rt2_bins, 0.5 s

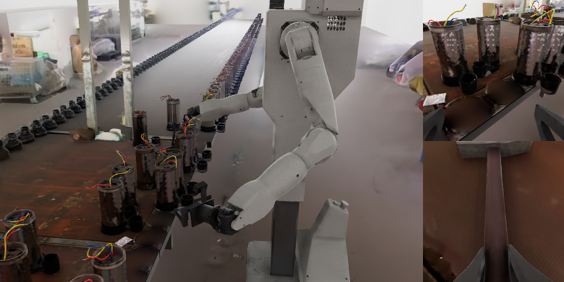R 622 -298 41, 50 41 -77, 63 -78 0, 22. L 401 630 166, 75 -65 -15, -66 -76 0, 89. Base. Camera 182 1898 879, 10 -93 -34, -99 -10 0

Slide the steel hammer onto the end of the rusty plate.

0 187 130 124 130 124 103 255 128 128 128 128 128 128 3 128 128 128
